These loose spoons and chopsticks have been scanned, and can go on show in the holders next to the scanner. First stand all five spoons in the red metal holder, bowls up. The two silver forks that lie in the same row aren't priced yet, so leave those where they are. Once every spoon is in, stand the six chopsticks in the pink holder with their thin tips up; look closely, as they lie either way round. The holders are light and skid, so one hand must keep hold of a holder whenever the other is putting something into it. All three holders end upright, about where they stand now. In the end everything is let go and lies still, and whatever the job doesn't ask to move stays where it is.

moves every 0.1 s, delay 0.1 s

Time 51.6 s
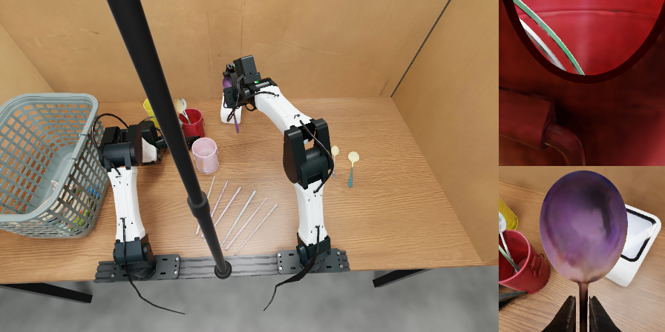C556 R483657428458565564588512546008 L442705429579513560561499421089

R467500505507497503493
R465500510508497503493
R459502511509496503493
R467509509506497502493
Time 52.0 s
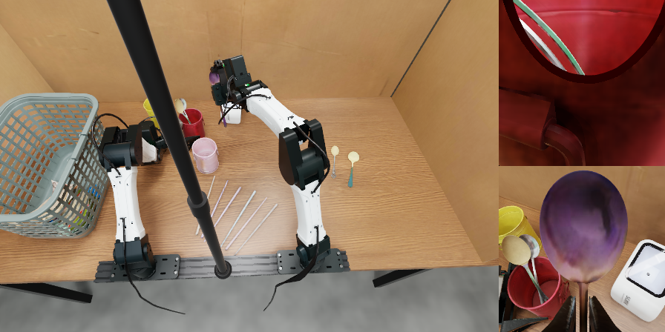C556 R472652429450554568584511553008 L442705429579513560561499421089

R467509509507497502493
R465506512509497502493
R459504513511496502493
R467508509508497500493
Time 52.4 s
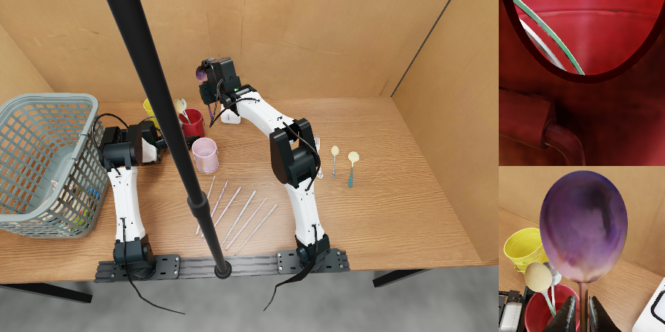C556 R460649432443543570580510559008 L442705429579513560561499421089

R467510509508496500493
R465508512510496501493
R459506514512496502493
R461521508510496501493
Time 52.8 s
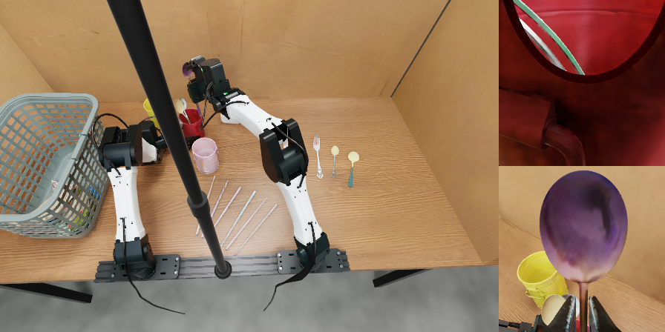C556 R448647435436529571576506565008 L442705429579513560561499421089

R466533504509496501493
R482549501504498499493
R495564497499500496493
R501572495495500495493
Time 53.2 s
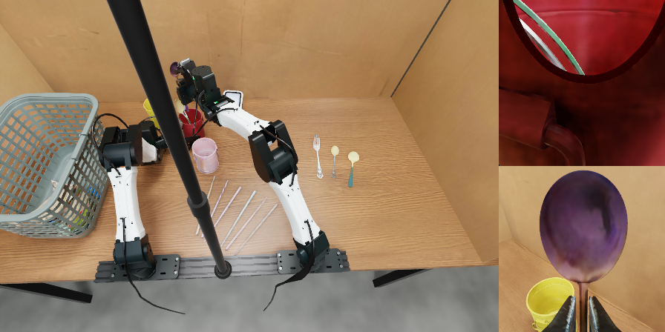C556 R440648435432517571573502569008 L442705429579513560561499421089

R503570495495501495493
R503561495495501495493
R503556495495501495493
R502552496496501496493
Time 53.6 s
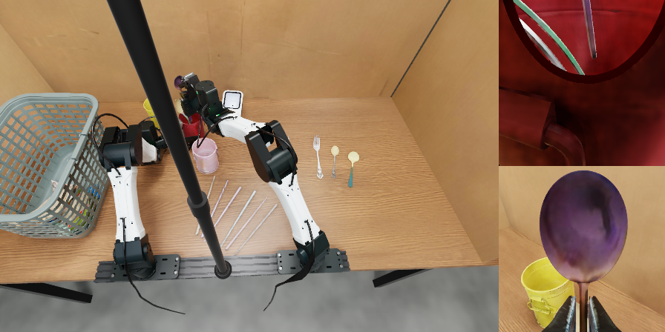C556 R441661434432518571573501569008 L442705429579513560561499421089

R502549496496501496493
R502547496495501495493
R502545496495501495493
R502541497496501496493
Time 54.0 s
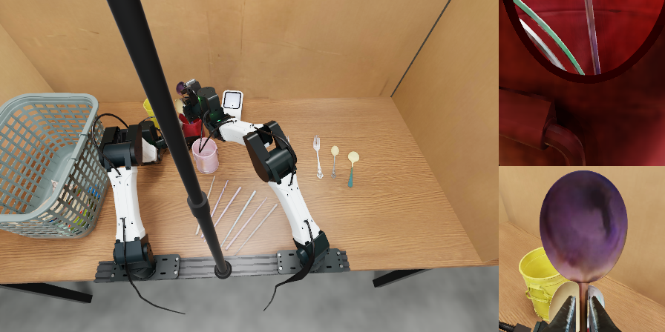C556 R441665433432518571573501569008 L442705429579513560561499421089

R502542497496501496493
R502545496495501496493
R502546496495501496493
R502544497495501495493
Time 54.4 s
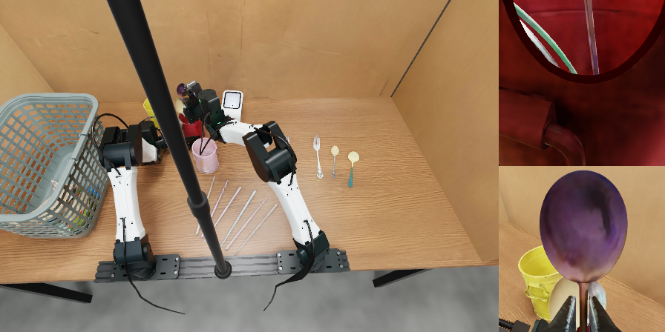C556 R442667433432517571573501569008 L442705429579513560561499421089

R502540497494501495493
R502537497495501496493
R502536497495501496493
R502536497495501496493
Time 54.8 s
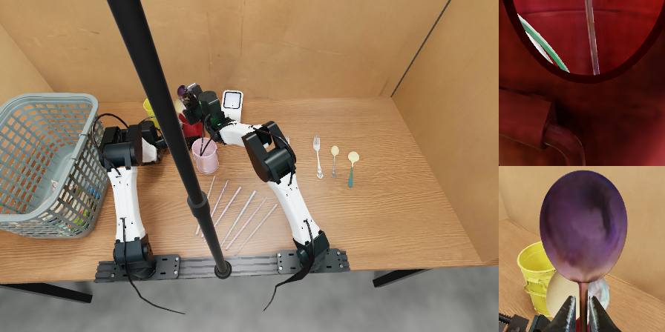C556 R442669432432518571573501569008 L442705429579513560561499421089

R501530498496501496493
R501518499497501498493
R500505500
R500496500
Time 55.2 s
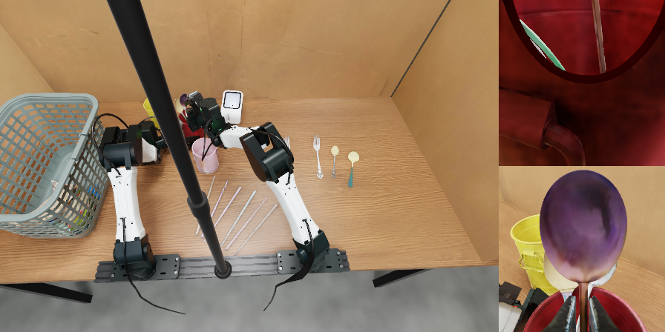C556 R443678432433524570573501569008 L442705429579513560561499421089

R499496500
R499496500
R499496500
R499496500
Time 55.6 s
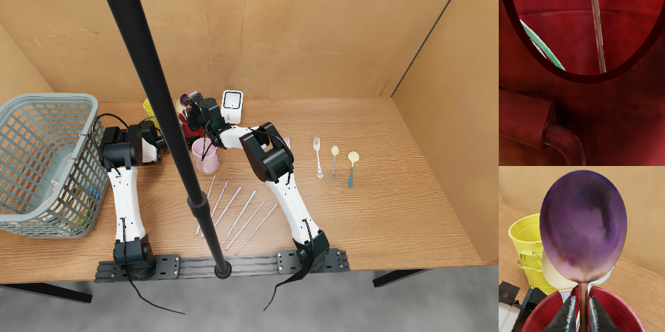C556 R442678432434524571573501568008 L442705429579513560561499421089

R499496500
R499496500
R499496500
R500496500
R500496501
R500496500
R500496500501500500514
R500496500501500500513
R500497500501500500509
R500497500
R500497500
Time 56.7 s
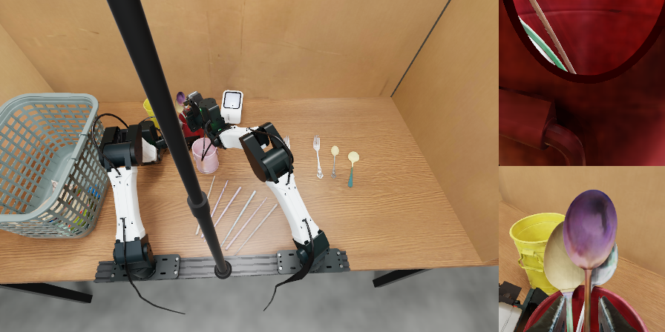C556 R442678432434524571573501568020 L442705429579513560561499421089

R500497500
R504491496500500500500
R508486491499500499500
R519481484496501497500
R528475480494502497500
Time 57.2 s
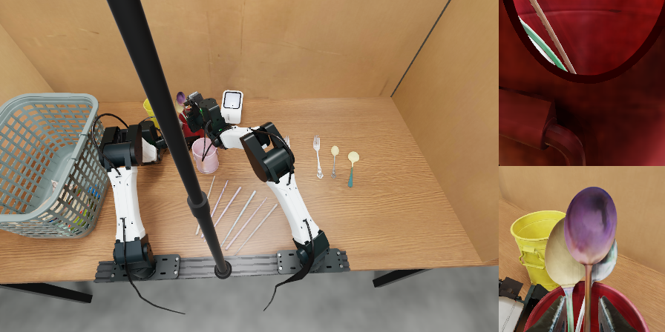C556 R444677429434527570573502568020 L442705429579513560561499421089

R530474482495502497500
R536483487493504498506
R544496491490506497506
R551506493488508497500
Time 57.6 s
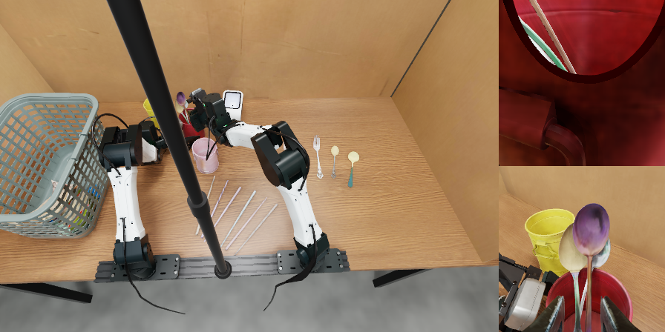C556 R451670423436533569574502567024 L442705429579513560561499421089

R540505498491507499500
R539503497491507500500
R542505494489507499500
R549507493487509499500
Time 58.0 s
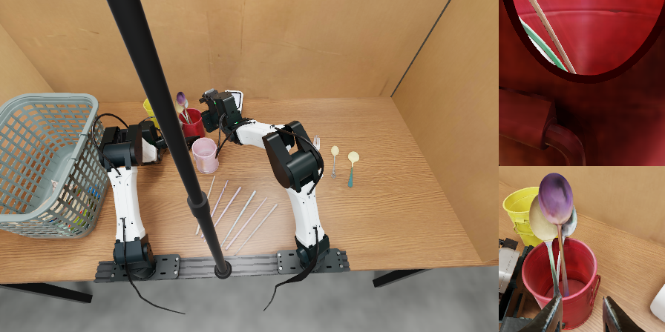C556 R463672421442543569578505562026 L442705429579513560561499421089

R541502497491507500500
R540502496491507501507
R542506493489507500507
R548509491487508499500
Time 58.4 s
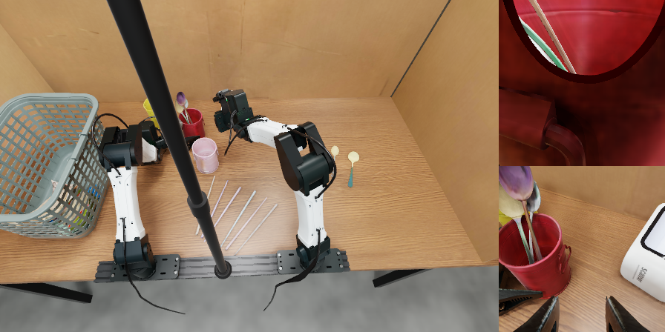C556 R477674420451554568584509553032 L442705429579513560561499421089

R538505494490507500500
R537503493490507501500
R539506491489507501500
R546507490488508501500
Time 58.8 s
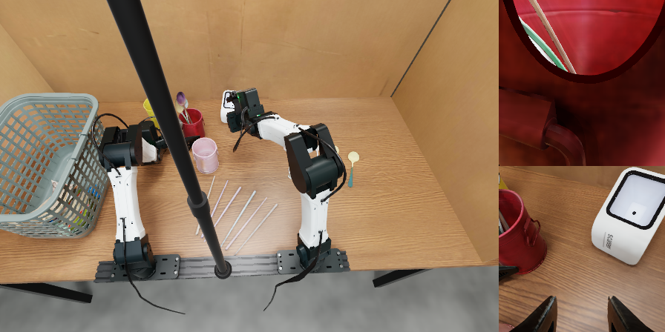C556 R488675418458562566588510546032 L442705429579513560561499421089

R537505492490506501500
R535505491490505501506
R537506490489505501506
R543505490488507501500
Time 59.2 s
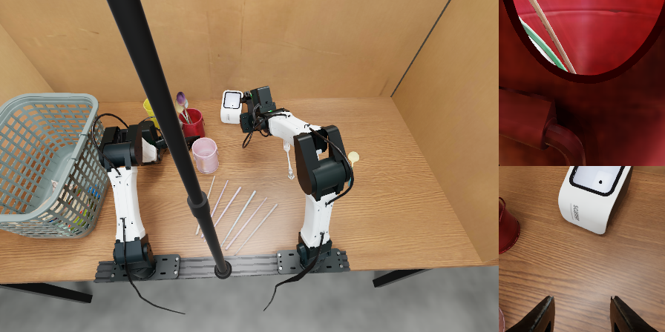C556 R502678416466572561592513537038 L442705429579513560561499421089

R535501494492506501500
R533498495493505501500
R535497494492505501500
R542496495491506501500
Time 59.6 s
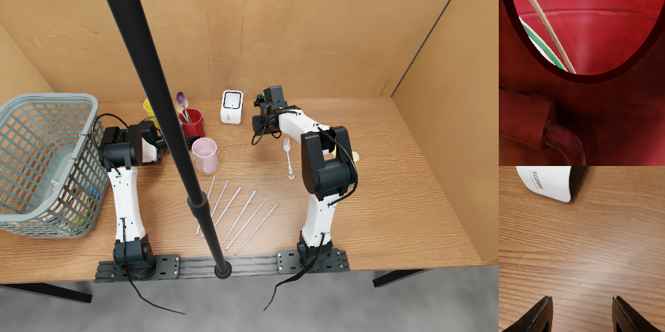C556 R515683412473581552595514527038 L442705429579513560561499421089

R533490501495505501500
R531490502496504501500
R534493499494504501500
R542497497492506500500
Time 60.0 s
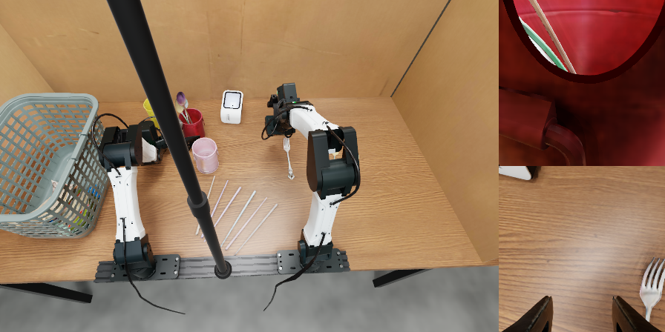C556 R525682411478586547597514519038 L442705429579513560561499421089

R534498501494505501500
R532501501493504500500
R535506498491505500500
R542511497489506499500
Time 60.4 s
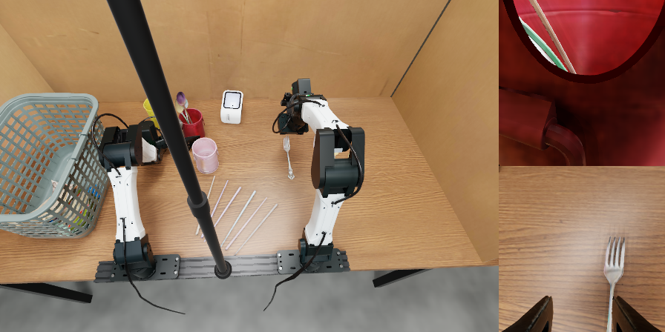C556 R538681409484590540599513510038 L442705429579513560561499421089

R535510498491505500500
R535509499492505499500
R539509497490505499500
R546510496489507498500
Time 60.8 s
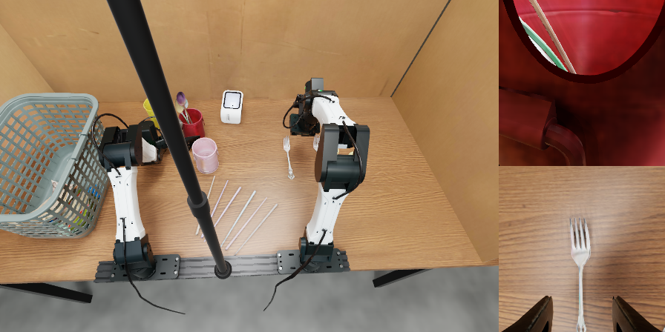C556 R549683407487594530599512502038 L442705429579513560561499421089

R538509499492506498500
R538510498491505498500
R540510496490506498500
R548511495489507497500
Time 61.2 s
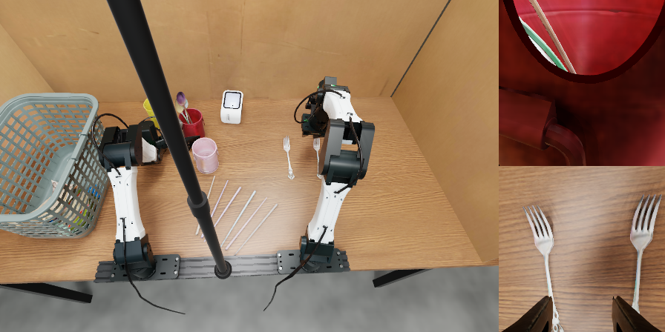C556 R559684406491597522599510496038 L442705429579513560561499421089

R540511496491506497500
R537510496491505497500
R534509495491505498500
R534510496492505498500
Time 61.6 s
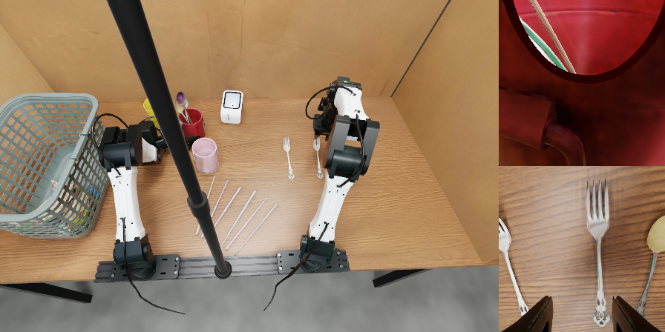C556 R572686404496599512599506488038 L442705429579513560561499421089

R532510496493505499500
R526510496493504499500
R521509497494503499500
R518508497495502499500
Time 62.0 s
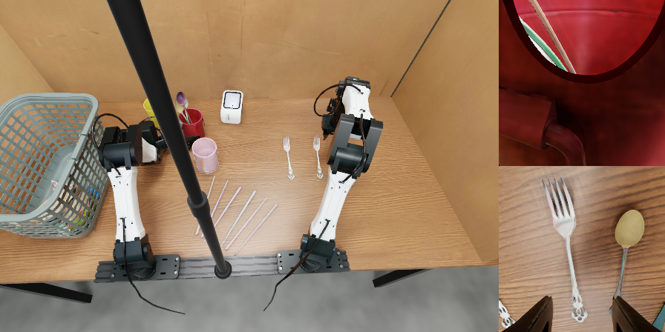C556 R579687404498600507599503483038 L442705429579513560561499421089

R517508497496502500500
R517508497496502500500
R517509496496503500500
R516509496495503500500
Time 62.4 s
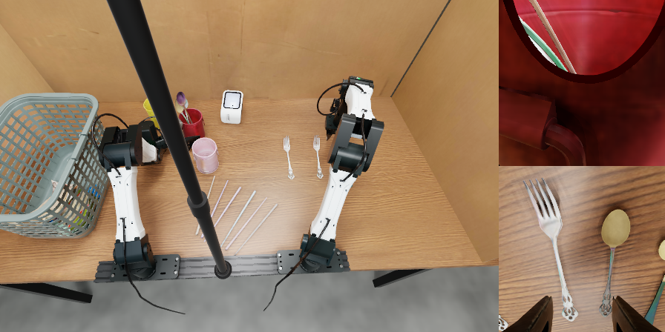C556 R582687404500600505598501482038 L442705429579513560561499421089

R514509496495502501500
R512508497497502501500
R510508497497502501500
R508508497497501501500
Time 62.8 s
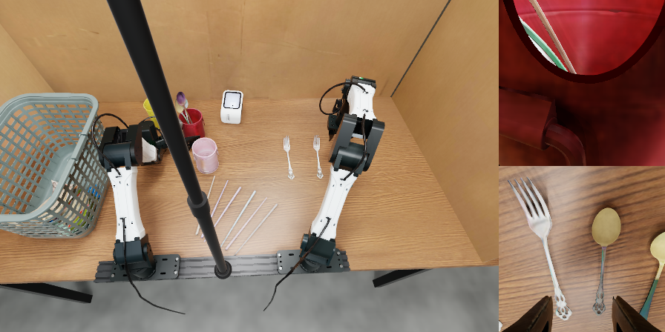C556 R584687404500600503598500481038 L442705429579513560561499421089

R507507498
R507508497
R507508497
R506507497
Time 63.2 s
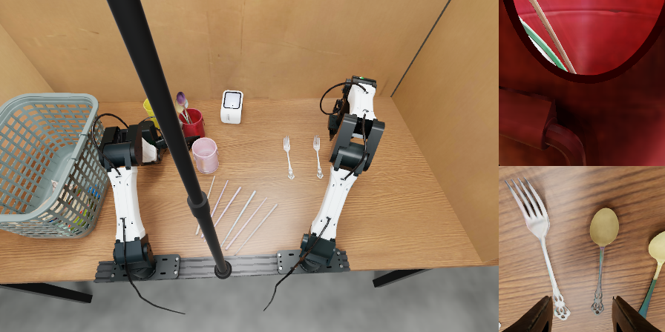C556 R585688403500600502598500481038 L442705429579513560561499421089

R503504499
hold
hold
hold
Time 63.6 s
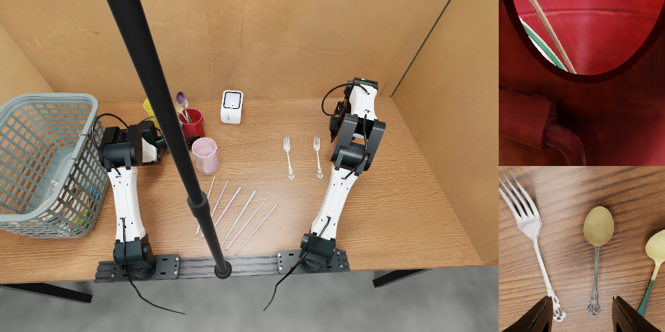C556 R586689403499600500598501480038 L442705429579513560561499421089

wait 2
R501508498498501501500
R503516496495501501500
R506529493491501502500
R509534491489501502500
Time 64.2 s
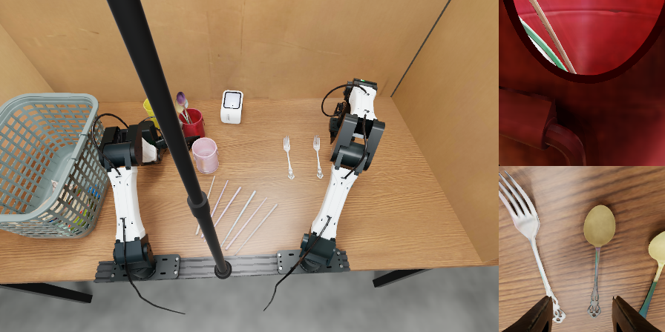C556 R586692403498600497598501480038 L442705429579513560561499421089

R509533491490501502500
R507521494493501501500
R505516497496500500500
R504513499
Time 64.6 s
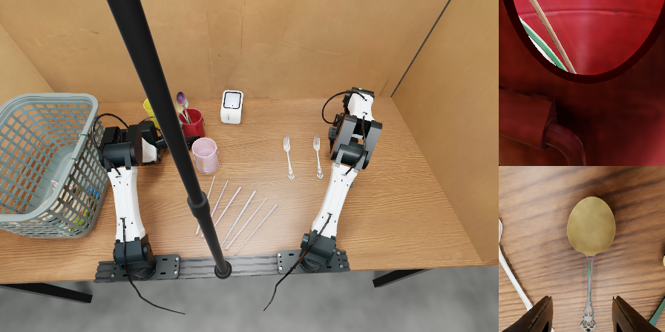C556 R588703400496599485598501479038 L442705429579513560561499421089

R504514499499500499500
R503515497
R502517495497501501500
R501517493496501501500
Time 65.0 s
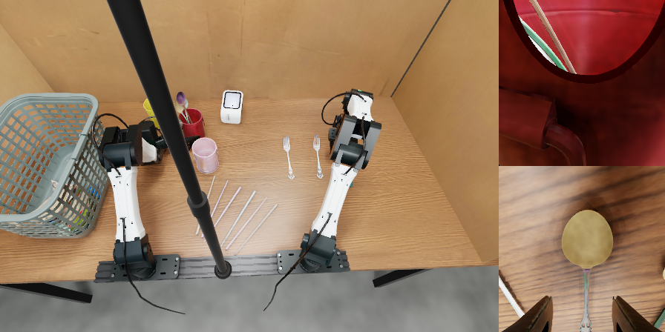C556 R589705401497599486598500479038 L442705429579513560561499421089

R500517493496501501500
R500515494
R500514495
R500512494
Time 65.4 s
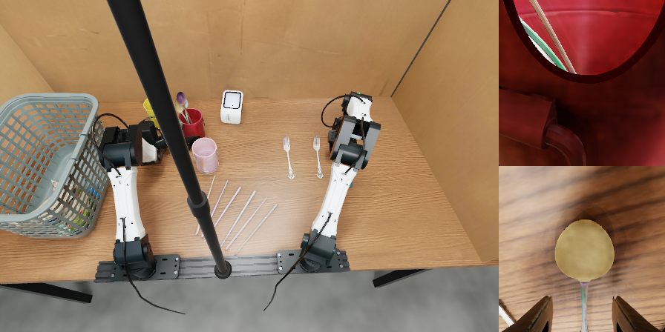C556 R589708401496599485598501479038 L442705429579513560561499421089

R499511492497500501500
R499510492
R499509492
R499509492
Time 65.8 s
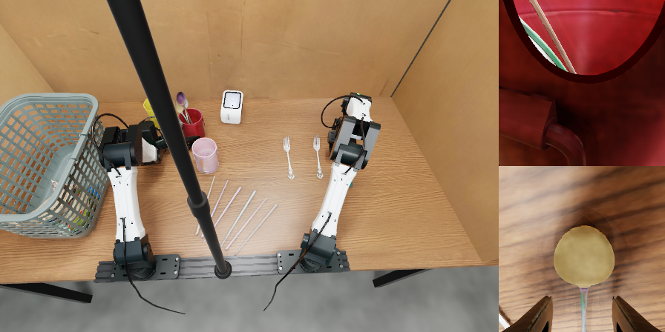C556 R589709401496599485598501479038 L442705429579513560561499421089

R499509492
R499506494
R500504496
R500504496
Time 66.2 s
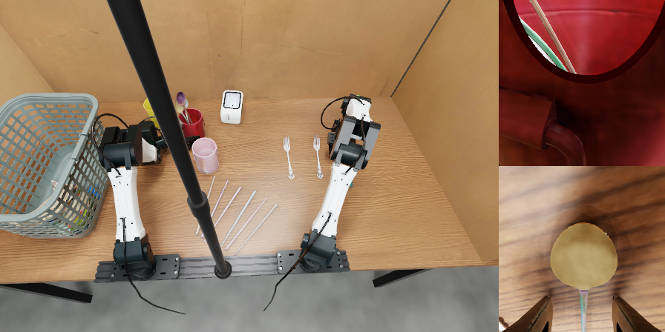C556 R589711400496599484598501479038 L442705429579513560561499421089

R500503496
R500503496
R500504496
R500503496
R500503496
R500504496
R500504496
R500503496
R500504496499500500462
R500503496499500500462
R496503498499501502488
R495503498499500502492
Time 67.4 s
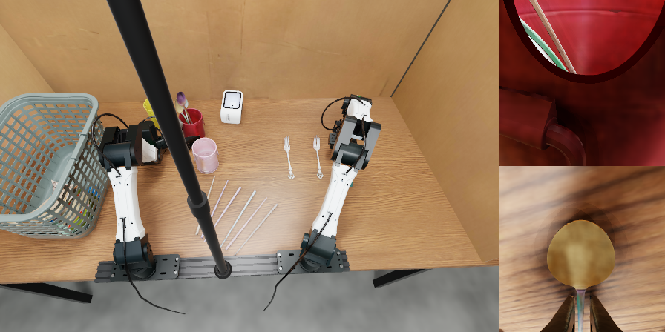C556 R591711399498599483598499479009 L442705429579513560561499421089

R496503498499500502492
R496503498499500502492
R496497498
R496491499
R497478500
R498466503
R502448511505500499492
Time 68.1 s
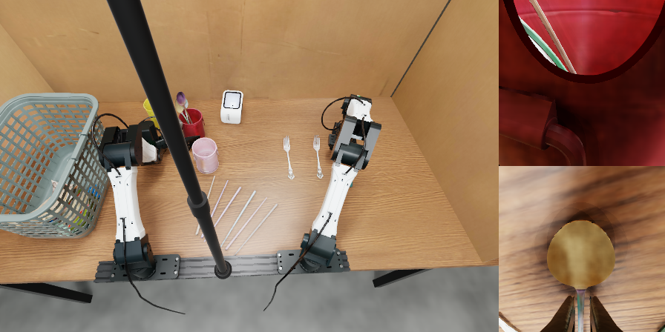C556 R589709396496597478598500479009 L442705429579513560561499421089

R503436515507500498492
R504451516508500498492
R504473515508500498492
R501490509505500499492
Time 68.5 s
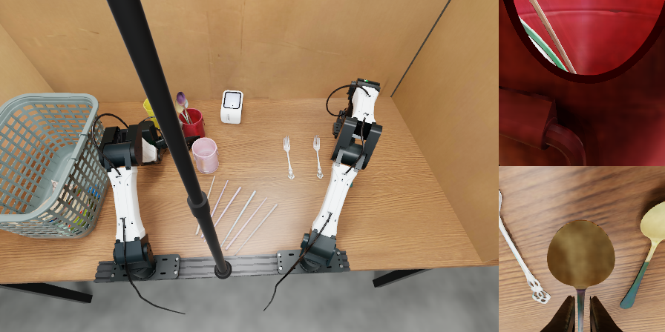C556 R590694398496598480598499479009 L442705429579513560561499421089

R500492507504500500492
R500491507504500500492
R500491507504500499492
R501491507504500499492
R500493505
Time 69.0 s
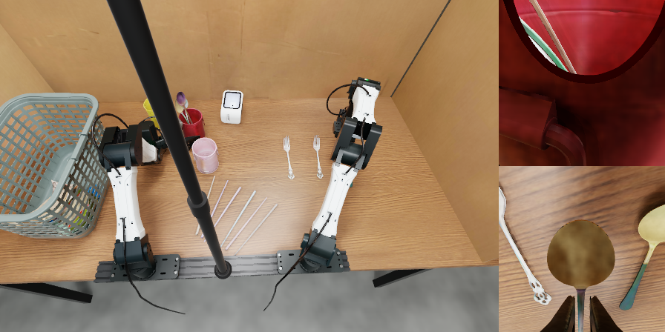C556 R590694398496598481598500479009 L442705429579513560561499421089

R500494504
R499496502
R499497501
hold
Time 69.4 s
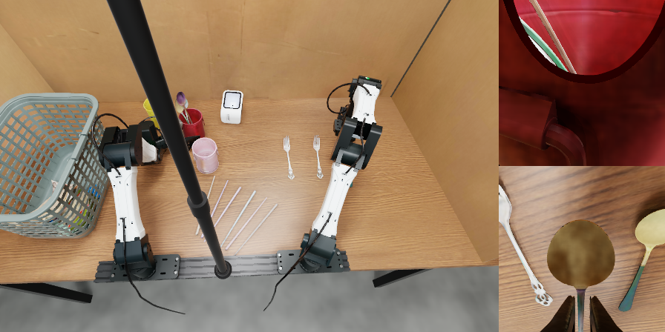C556 R590692400497598483598500479009 L442705429579513560561499421089

hold
R492496502502499501492
R485493504504498501492
R474487506506496502492
R462479508509493503492
R457474510511492503492
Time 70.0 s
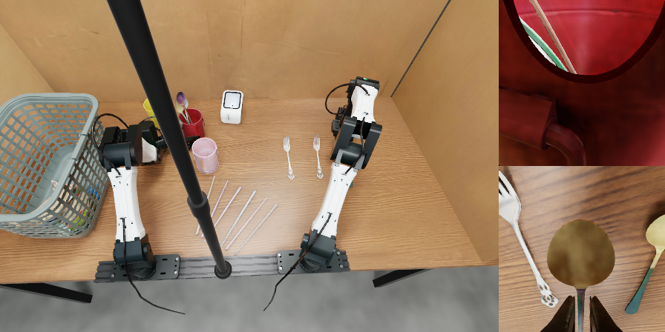C556 R587692400495599485598502480009 L442705429579513560561499421089

R455473510512492504492
R456476509511493504492
R455479508510493505492
R465484504508495504492
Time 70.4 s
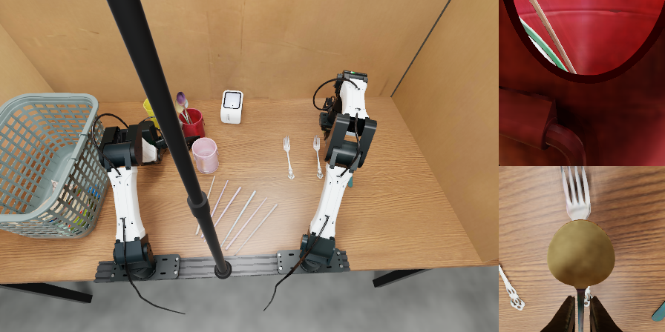C556 R572685405492600498599508491009 L442705429579513560561499421089

R465483504508495504492
R464482505509495504492
R458479507510494504492
R464482504508495504492
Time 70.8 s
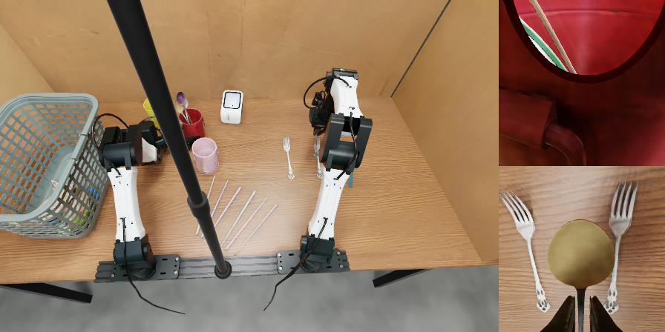C556 R563681407489599506599511498009 L442705429579513560561499421089

R464482503508496504492
R464483504509496504492
R458481505510495504492
R465483502507496504492
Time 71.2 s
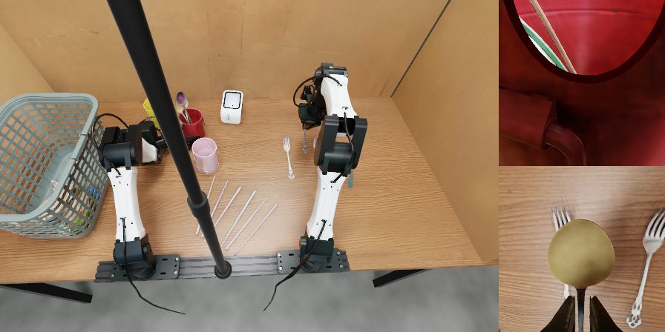C556 R552677410485598514599514506009 L442705429579513560561499421089

R465482502507495504492
R464482504508495505492
R458479507510494505492
R465482502508496504492
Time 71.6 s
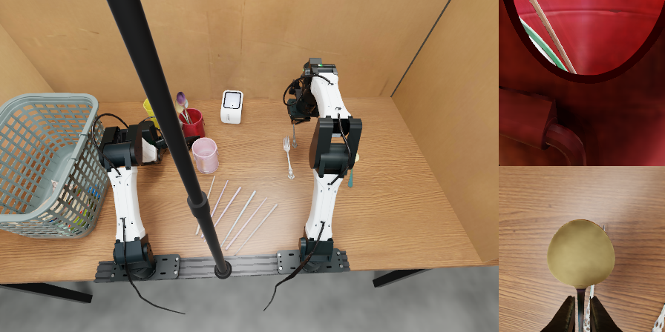C556 R541672413481596521598517514009 L442705429579513560561499421089

R466481502508496504492
R465481503509496504492
R459480505510494505492
R466483500507495505492
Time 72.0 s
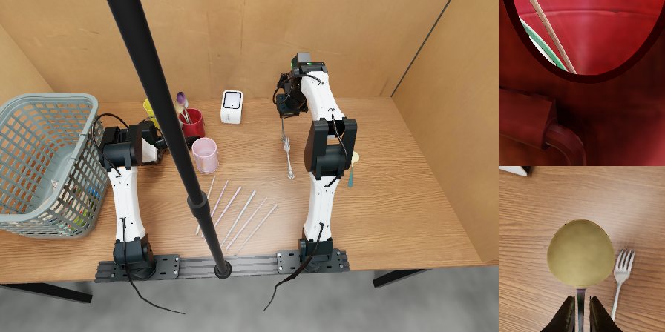C556 R529667416475592531595518524009 L442705429579513560561499421089

R467483500507496505492
R465480503509496505492
R459477504510494505492
R466481500507495504492
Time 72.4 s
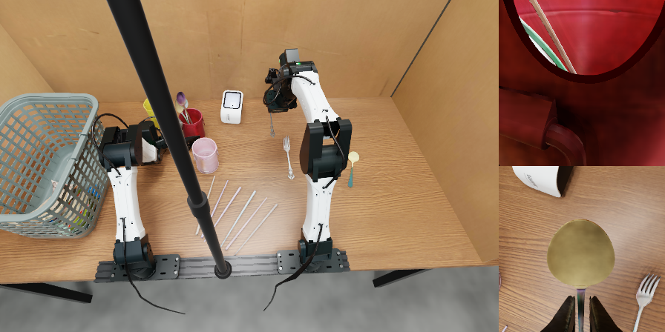C556 R518663418469588536593519532009 L442705429579513560561499421089

R467478503509495504492
R465474508511495505492
R459470509513494505492
R466473506510495505492
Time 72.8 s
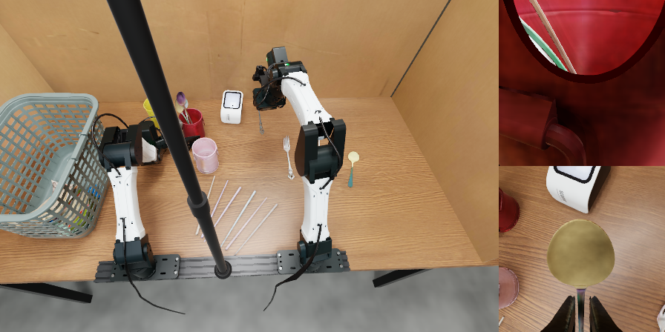C556 R509660420465585540590519538009 L442705429579513560561499421089

R466476506509495505492
R465476509510495505492
R458477511512494505492
R465487508508495504492
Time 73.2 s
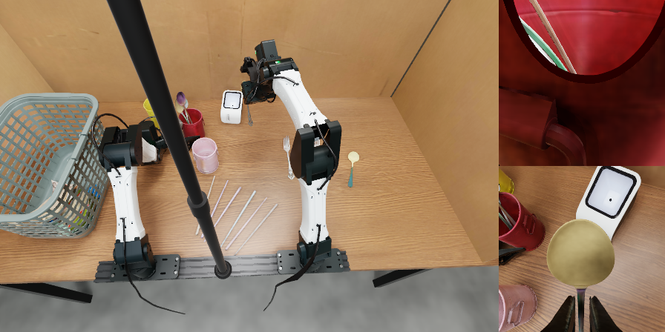C556 R496650423457576549586518548009 L442705429579513560561499421089

R465496508506495504492
R462499511507495504492
R455497512509494505492
R465498506506495503492
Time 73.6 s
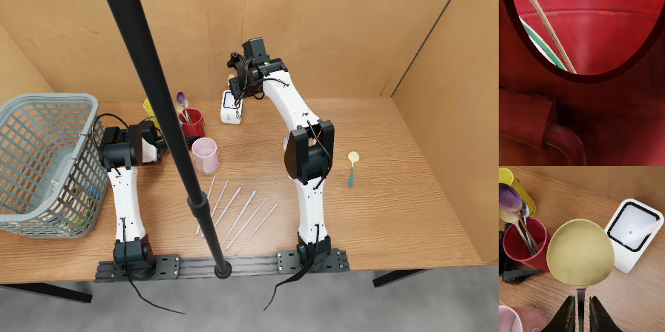C556 R487649425452570552582516554009 L442705429579513560561499421089

R466502507506495503492
R464504511508495504492
R457508512509493504492
R465512505505494502492
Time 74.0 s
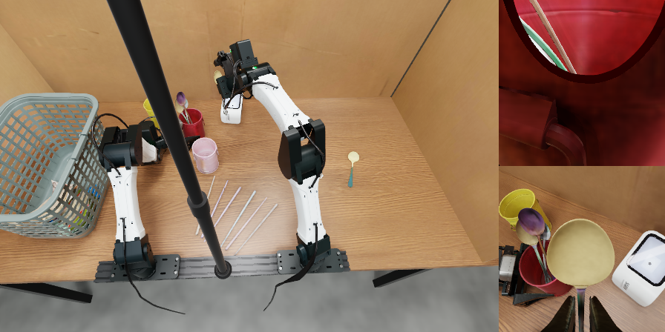C556 R475648428445562556578514561009 L442705429579513560561499421089

R465514505505494502492
R462511508508493503492
R457513509510492503492
R465515504506493501492
